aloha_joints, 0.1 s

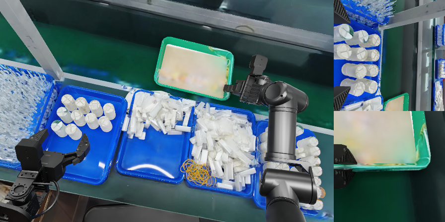R joints -37 -25 -1 -64 -51 72 -17, 596 -360 -13, 43 11 -90, -22 -95 -22, 8. L joints 30 15 20 -161 32 71 5, 371 238 155, 80 -12 -58, -14 -99 0, 108. Camera 163 16 907, 34 -11 -93, -4 -99 10
[0.529, 0.267, 0.342, -2.812, 0.563, 1.238, 0.083, 1.00, -0.639, -0.445, -0.009, -1.121, -0.889, 1.252, -0.299, 0.07]

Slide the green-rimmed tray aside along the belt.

[0.529, 0.267, 0.342, -2.812, 0.563, 1.238, 0.083, 1.00, -0.626, -0.499, -0.018, -1.108, -0.888, 1.247, -0.256, 0.00]
